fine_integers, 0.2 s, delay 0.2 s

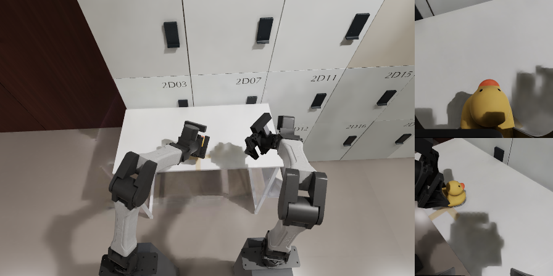R 406 -235 148, 55 59 -60, 73 -69 -1, 74. L 461 1 52, 66 -29 -69, -40 -92 1, 61. Camera -123 -47 987, 57 0 -82, -4 -100 -3
40594,-23462,14755,-23178,-9927,-11596,7400,46112,136,5172,26889,-5516,11429,6084

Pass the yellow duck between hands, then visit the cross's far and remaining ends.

40407,-23542,15506,-23210,-9649,-12062,7396,49549,-592,4864,27983,170,13875,1953
